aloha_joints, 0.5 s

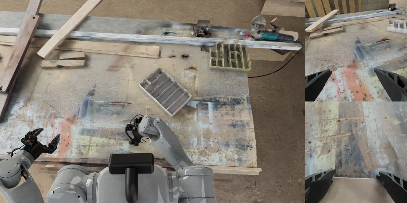R joints -88 -77 56 -110 -50 48 77, 290 34 13, 9 44 -89, 98 -19 0, 79. L joints 132 -74 -149 -122 -11 28 -68, 258 412 177, 77 -28 -57, -36 -93 -3, 79. Camera -27 -46 1275, 37 -2 -93, -2 -100 2
[2.304, -1.289, -2.607, -2.122, -0.196, 0.480, -1.186, 1.00, -1.540, -1.340, 0.982, -1.926, -0.879, 0.831, 1.343, 1.00]

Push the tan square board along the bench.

[2.304, -1.289, -2.607, -2.122, -0.196, 0.480, -1.186, 1.00, -1.605, -1.273, 1.045, -1.988, -0.848, 0.805, 1.341, 1.00]
